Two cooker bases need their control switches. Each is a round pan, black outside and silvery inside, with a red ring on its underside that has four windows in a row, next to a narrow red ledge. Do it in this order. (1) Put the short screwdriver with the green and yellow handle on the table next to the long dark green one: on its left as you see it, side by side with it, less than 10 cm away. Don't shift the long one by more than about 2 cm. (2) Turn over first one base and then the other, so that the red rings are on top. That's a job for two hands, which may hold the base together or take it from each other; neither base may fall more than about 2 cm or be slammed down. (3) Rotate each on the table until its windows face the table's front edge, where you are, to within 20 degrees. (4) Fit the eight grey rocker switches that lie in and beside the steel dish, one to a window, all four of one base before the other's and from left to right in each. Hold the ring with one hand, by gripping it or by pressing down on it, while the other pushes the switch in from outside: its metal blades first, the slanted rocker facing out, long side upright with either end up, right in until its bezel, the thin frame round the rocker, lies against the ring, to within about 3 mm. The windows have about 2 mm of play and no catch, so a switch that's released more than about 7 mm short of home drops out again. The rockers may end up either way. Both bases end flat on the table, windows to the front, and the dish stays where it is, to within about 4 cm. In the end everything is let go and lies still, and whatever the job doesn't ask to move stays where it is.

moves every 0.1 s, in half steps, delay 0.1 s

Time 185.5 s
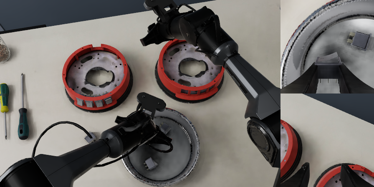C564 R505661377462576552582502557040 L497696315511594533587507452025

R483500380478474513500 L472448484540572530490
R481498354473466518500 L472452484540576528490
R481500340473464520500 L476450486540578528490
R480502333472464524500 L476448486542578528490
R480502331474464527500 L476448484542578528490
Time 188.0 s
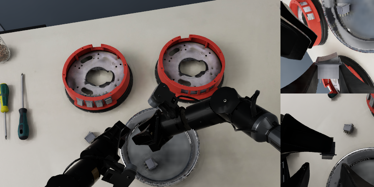C564 R491665301418556490530557577040 L484668304544561565452578459026

L498498502
hold
R496504499
R490508499
R486514498
R484516500
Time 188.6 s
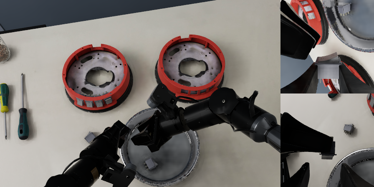C564 R489666300418556490530557577040 L484668304544561566452578459026

R486514500500502500500
R486512500
R490510499
R490510499
R490510499
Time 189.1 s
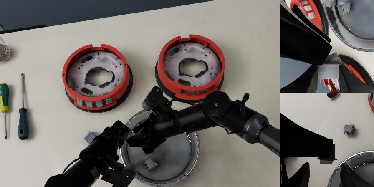C564 R487668300418556491530557576040 L484668304544561566452578459026

R492508499
R496504499
hold
hold
hold
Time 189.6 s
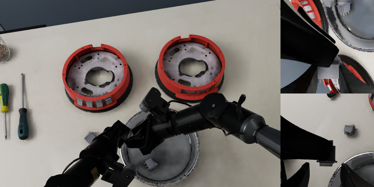C564 R486669300418556491530557576040 L484668304544561566452578459026

R500502500498500498460
R500502500498500498460
R500500500498500498476
R500500500500500500477
R500500500500500500477
R500500500500500500477
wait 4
L500500500500498500515
L500502500500498500515
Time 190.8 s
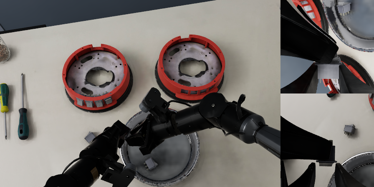C564 R486670300418556491531557576024 L484668304544561566452578459027

L495494493500498498512
L490488486
R514500502499506494490 L482482495499488496500
R528500504496512487490 L475486506495480495500
R558502506494526475490 L477498549484460488492
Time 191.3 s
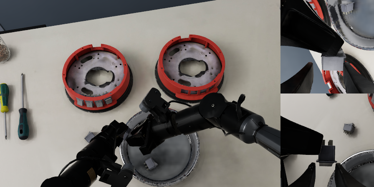C564 R487670300419559492534558574024 L482665304542560568458579456039

R580502505493538467490 L483508589474446482492
R596510510494550461490 L489522622467436475489
R603520517494556457490 L491536634466434471493
R597528526498560457490 L500540637467434465490
R590532535502562458490 L508542639468434459493
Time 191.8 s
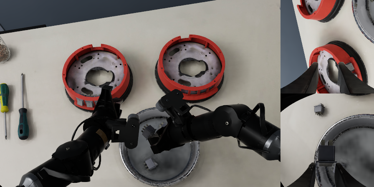C564 R505673301440579510570547554024 L480666328525567570497573431023

R578540548508564459490 L520542638471438451490
R571542557514564462490 L529544634473440448493
R556550571519562464490 L546544628474446444492
R547560578523560465490 L559544622474450440495
R536568584527556469490 L575542614477456438490
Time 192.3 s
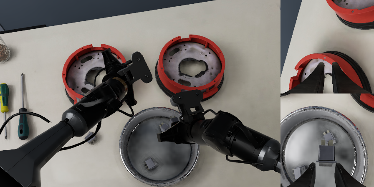C564 R519684312476591535596517520024 L488673357522571567551550430008

R528570589530552472490 L586542605477460436492
R522558588529542480490 L593544596479466434500
R516544583526532488490 L599544587481470435500
R512522570517516494490 L581548566486478445500
R508508560510508499490 L566552548488484458500
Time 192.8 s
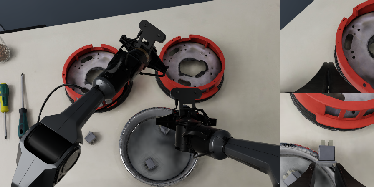C564 R524697328504585553600500493024 L508681378537565566582511443000

R508502546 L537554525492490475500
R507500533 L518552513496494485500
R505498521 L507540505501498494500
R502496514 L503530505
R499496510 L502524500
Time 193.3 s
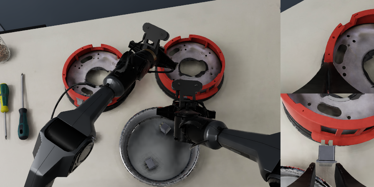C564 R525698333504584554600501491024 L512689381541563566585501447000

R499496508 L500518500
R501496508 L500516500
R501496508 L500514500
R499496506 L500514500
R499498504 L500514500
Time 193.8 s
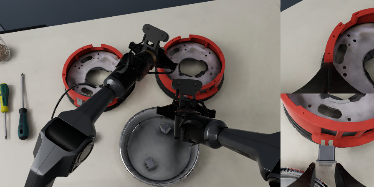C564 R525698334504584554600501492024 L512690381541563566585501447000

L500512498
L500510498
L500510498
L500508498
L500508498
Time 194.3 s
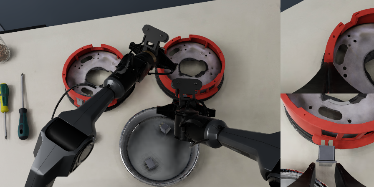C564 R525698335504584555600501492024 L512690381541562566585501447000

L500508498
L500508498
L500506498
L500506498
L500506498
L500506498
L500506498
L500504498
L500504498
L498504498
L498504500
L498504500
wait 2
R503500505
R505500509500502500490
R506500513500504500490
R504500513
R502498512502504500490
R501498510
R499498510
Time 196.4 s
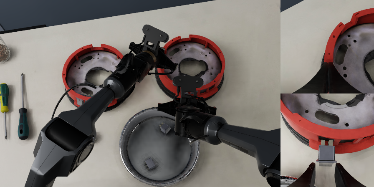C564 R526698337505584555600501491024 L512690381541562566585500447000

R501498510
R501498508500504502490
R501498506
R501500504
R504502503
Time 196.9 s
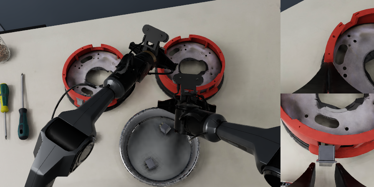C564 R527698338505583555599501489024 L512690381541562566585500447000

R506504503500504500490
R506504503
R508502503
R505500505
R506500503
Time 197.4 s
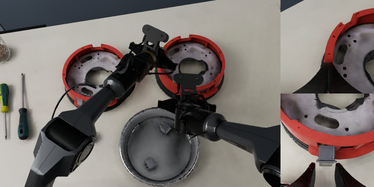C564 R527698339505583555599501489024 L512690381541562566585500447000

R506500503
R506500501
R506500501
R506500501
R506500501
R506500501
R504500501
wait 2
R501498504490510497490 L500504498
R501496510480516495490 L500508498
R500496512477520495490 L500508498
R499498510478520497490 L500506498
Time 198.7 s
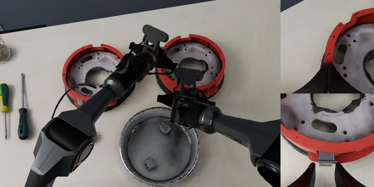C564 R527698342511587549598499480024 L512690381541562566585500447000

R497500506486514500490 L500506498
R497502506490508501490 L500506498
R496502501494502501490 L500506498
L500506498
R496500499498498500514 L500506498
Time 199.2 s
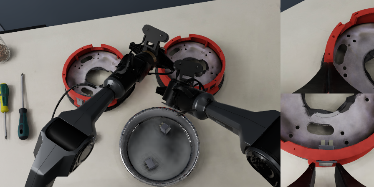C564 R527698343515590542596497471024 L512690381541562567585500447000

R496500499498498500507 L500506498
R496500499 L498506498
R492500499 L498506500
R492500499 L498506498
R494500499 L498506498
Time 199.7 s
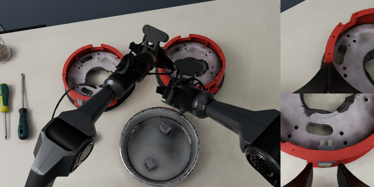C564 R528698343516590541596496471031 L512690381541562567585500447000

R496500499 L498506498
R496498483500494500500 L498506498
R496496469498492498500 L500506498
R499496464498492498500 L500506498
R498494473500494500500 L498506498
R499494482 L498506498
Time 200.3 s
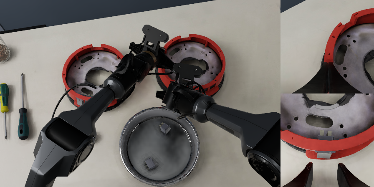C564 R527698339515590540597495475031 L512690381541562567585500447000

R499494490 L498506498
R499494492502498500469 L498506498
R501494494502498500469 L500506498
R501496494502498500485 L500506498
R501496496 L498506498
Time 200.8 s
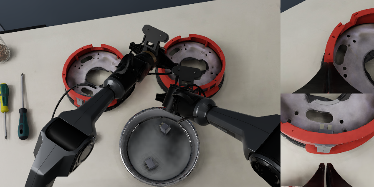C564 R527698338515590540597494476000 L512690381541562567585500447000

R500494498 L498506498
R500494500 L498506498
R499496508502502502500 L500506498
R498498514502504502500 L500506498
R497498520502506502500 L498506498
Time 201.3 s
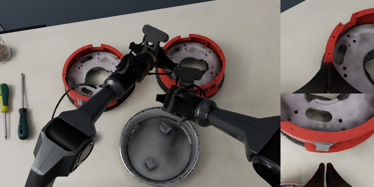C564 R527697338515590540597495476000 L512690381541562567585500447000

R495498523504508503500 L498506498
R497502522502508502500 L498506498
R501506518500506500500 L500506498
R506506517 L500506498
R506506513 L498506498
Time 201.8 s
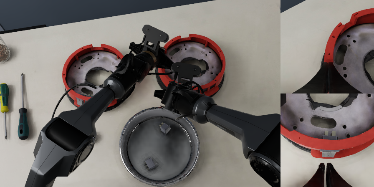C564 R526696341514590542596497474000 L512690381541562567585500447000

R505504509 L498506498
R505504507 L498506498
R505504507 L500506498
R505504507 L500506498
R505506505 L498506498
R503504505 L498506498
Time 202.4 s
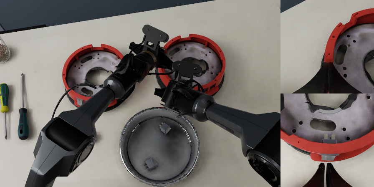C564 R526697342515590542596497473000 L512690381541562567585500447000

L498506498
L500506498
L498506498
L498506498
R498496488 L500506498
R494492475 L500506498
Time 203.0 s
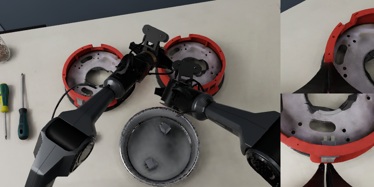C564 R527697342515590541596496473000 L512690381541562567585500447000

R505484466494490501514 L498506498
R516476460490480503507 L498506498
R524472463485458504508 L498506498
R531474470481442505505 L498506498
R507478463483426506513 L500506498
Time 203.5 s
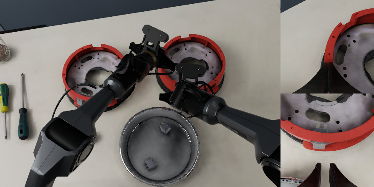C564 R531693336509593535599494491012 L512690381541562567585500447000

R481480453489418506509 L500506498
R448480438495412507513 L498506498
R428482427497410508510 L498506498
R416486423501414506514 L498506498
R412492421503418507510 L500506498
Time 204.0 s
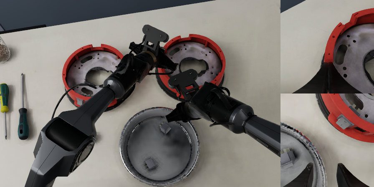C564 R524690324488596526587497549035 L512690381541562567585500447000

R428512439505436507506 L500506498
R445528458503454507500 L498506498
R465532479503476507500 L498506498
R477532491501490506500 L498506498
R485524494501496504500 L500506498
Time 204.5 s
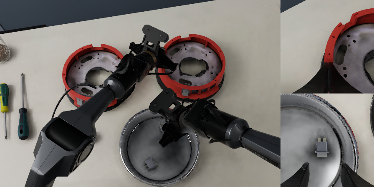C564 R515694316479595522569498573040 L512690381541562567585500447000

R489512494 L500506498
R491506495 L498506498
R493504495 L498506498
R493502495 L498506498
R493502495 L500506498
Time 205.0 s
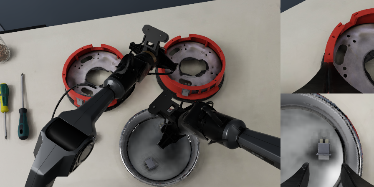C564 R514696315478595522568499573040 L512690381541562567585500447000

R494502497 L500506498
R496500499 L498506498
L498506498
L498506498
L498506498
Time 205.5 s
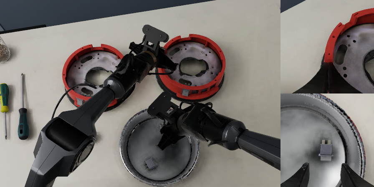C564 R514696315477595522568499574040 L512690381541562567585500447000

R502508500 L500506498
R504516501 L500506498
R506532501 L498506498
R506544501 L498506498
R504548503 L498506498
R501548506 L500506498
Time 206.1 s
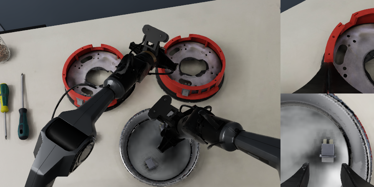C564 R514702314477595522567499574040 L512690381541562567585500447000

R501538508 L500506498
R501528506 L498506498
R501514506 L498506498
R503508505 L498506498
R504504503 L500506498
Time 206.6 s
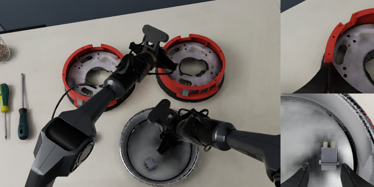C564 R513707315476595522567499574040 L512690381541562567585500447000

R504502503 L500506498
R506502503 L500506498
R506502503 L498506498
R506502503 L498506498
R504502503 L498506498
R502502500500500500460 L498506498
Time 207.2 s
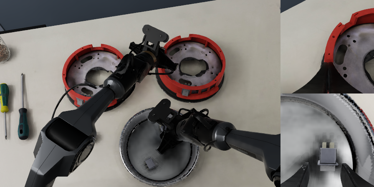C564 R514707315477595523568499574040 L512690381541562567585500447000

R502500500500500500460 L498506498
R500500500500500500475 L498506498
R500500500500500500477 L500506498
R500500500500500500477 L500506498
R500500500500500500477 L500506498
R500488500 L498506498
R500476500 L498506498
R506448503502504502490 L498506498
R507420507503508505490 L498506498
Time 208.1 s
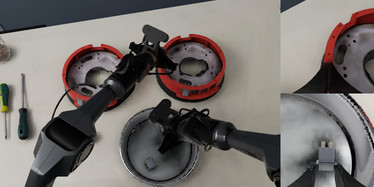C564 R515706315478595522568498574024 L512690381541562567585500447000

R523406520510524512490 L498506498
R540406528516538516490 L500506498
R565436540518558519490 L500506498
R584468546516570516490 L498506498
R586508551508570511490 L498506498
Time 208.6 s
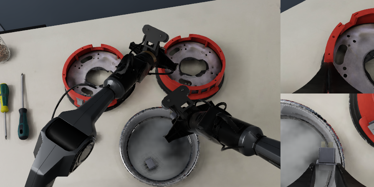C564 R525692321479590537586499551024 L512690381541562567585500447000

R577526556503564508490 L500506498
R549526555501544506490 L500506498
R529526553500528502490 L498506498
R510514542502512502490 L498506498
R499500538504506503490 L498506498
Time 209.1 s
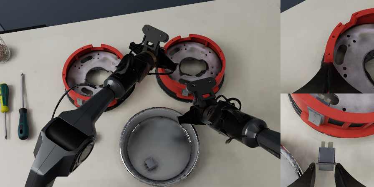C564 R537698331490590542597500523024 L512690381541562567585500447000

R492492525 L498506498
R491490517 L500506498
R494492511 L498506498
R495492509 L498506498
R495492509 L498506498
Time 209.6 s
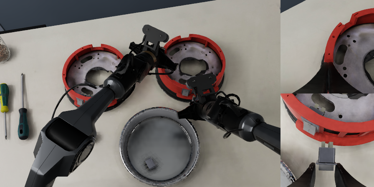C564 R536698333490590543598500522024 L512690381541562567585500447000

R495492509 L500506498
R495494505 L500506498
R497496504 L498506498
L498506498
L498506498
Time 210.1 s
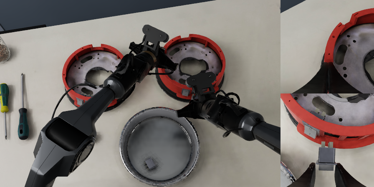C564 R536697334489589544598501521024 L512690381541562567585500447000

L498506498
L500506498
R504502503 L500506498
R509502507500502500490 L498506498
R509502507 L498506498
R505502509500504500490 L498506498
R500500512 L498506498
R500500512 L500506498
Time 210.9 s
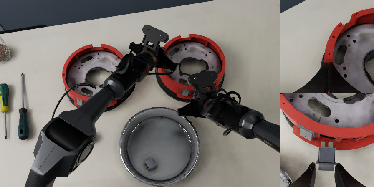C564 R537697336490589544598501520024 L512690381541562567585500447000

R501500510 L500506498
R501500508 L498506498
R499500508 L498506498
R499502506 L498506498
R501502504 L500506498
